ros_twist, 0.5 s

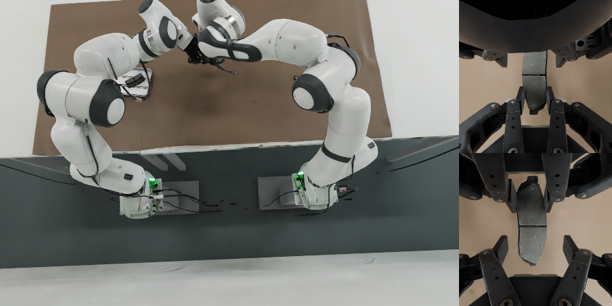R 525 23 96, 0 0 -100, 99 -12 0, 72. L 525 74 89, -6 -50 -87, -99 11 0, 35. Camera -177 -17 1162, 24 0 -97, -5 -100 -1

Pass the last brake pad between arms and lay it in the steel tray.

right_twist: {linear: {x: 0.011, y: -0.133, z: -0.006}, angular: {x: 0.00, y: 0.00, z: 0.07}}
right_gripper: {position: 0.088}
left_twist: {linear: {x: 0.001, y: 0.132, z: -0.002}, angular: {x: 0.00, y: 0.00, z: 0.09}}
left_gripper: {position: 0.000}
